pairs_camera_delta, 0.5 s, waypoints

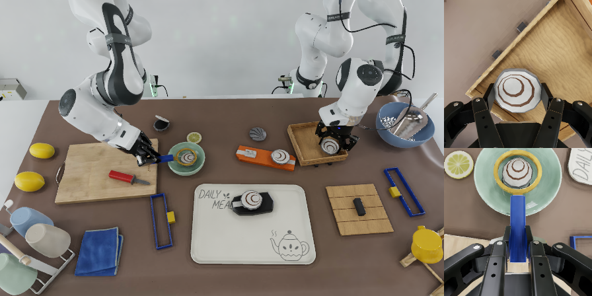R -222 33 964, 48 42 77, 24 78 -57, 20. L 401 -5 1057, -1 58 81, -81 -48 33, 68. Camera 891, 1 -58 -81

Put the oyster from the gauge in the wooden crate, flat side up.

R: position x=+0 y=+0 z=+0 rotation rx=+0.0 ry=-0.1 rz=+0.0 grip=-20 | L: position x=+1 y=+7 z=+5 rotation rx=-0.1 ry=+0.7 rz=-0.3 grip=-40
